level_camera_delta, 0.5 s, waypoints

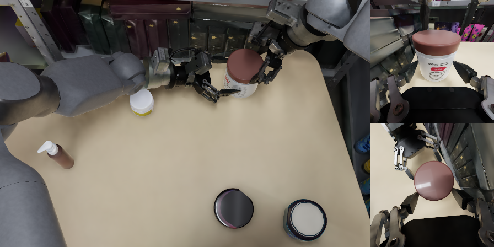R 175 832 477, -32 94 10, 26 -1 97, 81. L 132 879 480, 94 32 16, 17 1 -99, 88. Camera 928, 0 93 37, 100 0 0

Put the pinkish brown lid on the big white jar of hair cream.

R495501494501527500489 L502500499500500500493
